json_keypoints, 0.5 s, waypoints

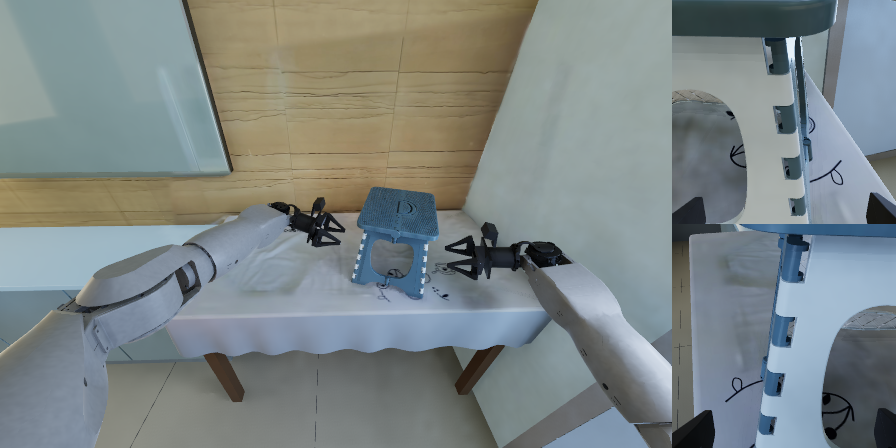R 643 -279 167, 29 93 -23, 96 -29 3, 70. L 734 44 177, -25 -94 -24, -97 26 -1, 69. Base. Camera 151 60 606, 83 -1 -55, -1 -100 0
{"right": {"points": [607.4, -389.9, 194.4, 599.7, -265.4, 165.2, 685.3, -291.7, 168.1]}, "left": {"points": [763.9, 156.0, 205.7, 690.9, 55.0, 176.3, 777.3, 32.0, 176.8]}, "base": [0.0, 0.0, 0.000]}

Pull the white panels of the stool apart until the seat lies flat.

{"right": {"points": [606.0, -386.9, 188.2, 596.7, -262.6, 159.0, 682.0, -287.8, 160.3]}, "left": {"points": [763.9, 156.0, 205.7, 690.7, 55.1, 176.3, 777.5, 32.0, 176.8]}}
